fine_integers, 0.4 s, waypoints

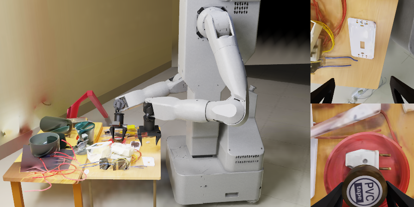R 500 -66 8, 7 43 -90, 98 -17 0, 54. L 333 205 105, 1 -7 -100, -100 0 -1, 74. Base. Camera 458 1785 908, -9 -93 -34, -99 10 0
49962,-6578,767,-21525,-18064,-4888,5437,33288,20526,10508,21954,-21872,820,7445,0,0,0

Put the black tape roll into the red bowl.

50081,-6550,763,-21530,-18062,-4896,6965,33289,20534,10510,21987,-21864,826,7572,-15,-3,6
